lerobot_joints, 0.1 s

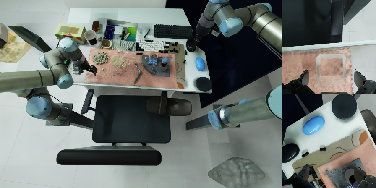R joints 108 -92 103 -102 -90 -41, 409 -320 244, 0 1 -100, -86 51 0, 87. L joints 33 -102 139 -128 -91 -48, 286 390 75, 0 -1 -100, 15 99 -1, 87. Camera -176 15 957, 33 0 -94, 1 -100 0
{"right_j1.pos": 107.6, "right_j2.pos": -91.7, "right_j3.pos": 103.2, "right_j4.pos": -102.3, "right_j5.pos": -90.2, "right_j6.pos": -40.8, "right_grip.pos": 100, "left_j1.pos": 32.8, "left_j2.pos": -102.4, "left_j3.pos": 139.1, "left_j4.pos": -127.8, "left_j5.pos": -90.6, "left_j6.pos": -47.9, "left_grip.pos": 100}

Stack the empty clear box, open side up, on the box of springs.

{"right_j1.pos": 107.6, "right_j2.pos": -91.7, "right_j3.pos": 103.2, "right_j4.pos": -102.3, "right_j5.pos": -90.2, "right_j6.pos": -40.8, "right_grip.pos": 100, "left_j1.pos": 32.7, "left_j2.pos": -101.8, "left_j3.pos": 139.5, "left_j4.pos": -128.5, "left_j5.pos": -90.6, "left_j6.pos": -47.9, "left_grip.pos": 100}
